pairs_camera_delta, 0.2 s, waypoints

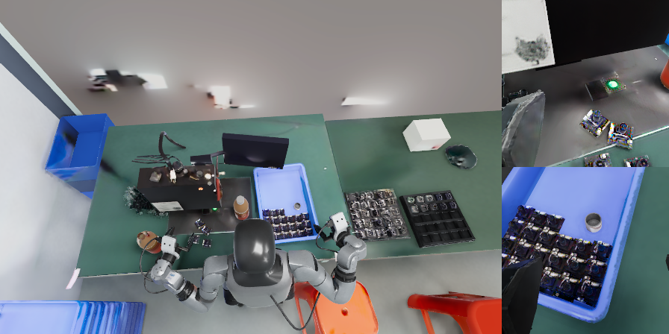R 291 217 1032, -38 -34 86, 90 -34 26, 80. L -269 257 1031, 28 -68 68, 96 22 -17, 80. Camera 1204, -1 -47 -88

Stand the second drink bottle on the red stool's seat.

R: position x=-9 y=-2 z=+3 rotation rx=+0.0 ry=-1.7 rz=-1.6 grip=-16
